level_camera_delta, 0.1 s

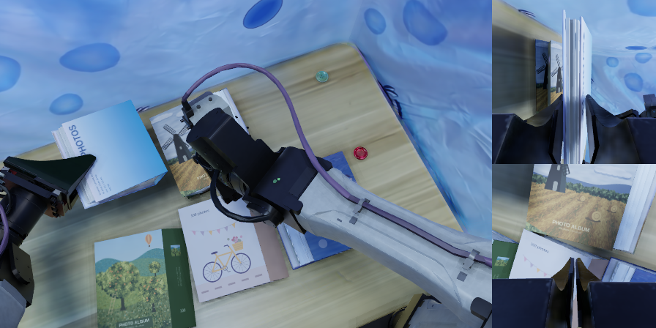R -45 642 197, -40 80 45, 79 6 60, 2. L -267 605 204, 32 30 90, 33 -92 19, 22. Camera 762, -1 95 32, 100 1 0

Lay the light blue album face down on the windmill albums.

R519483538505504502508 L533490515500501500478
